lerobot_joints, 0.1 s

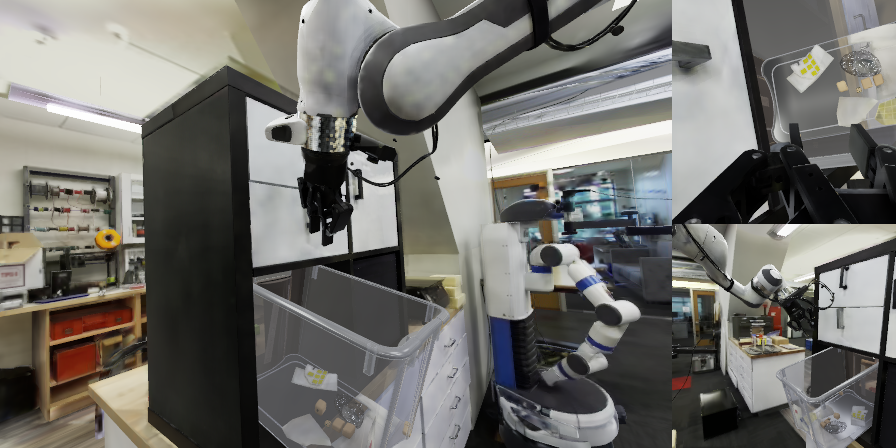R joints 49 12 -33 -100 -32 126 -37, 686 113 409, 44 -41 -79, -80 21 -56, 40. Camera 370 518 398, 57 -82 5, -82 -57 -6
{"j1.pos": 48.9, "j2.pos": 11.8, "j3.pos": -33.3, "j4.pos": -100.1, "j5.pos": -31.7, "j6.pos": 125.8, "j7.pos": -37.5, "grip.pos": 46}

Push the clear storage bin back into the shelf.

{"j1.pos": 49.2, "j2.pos": -3.8, "j3.pos": -33.6, "j4.pos": -124.9, "j5.pos": -36.1, "j6.pos": 137.8, "j7.pos": -39.3, "grip.pos": 55}
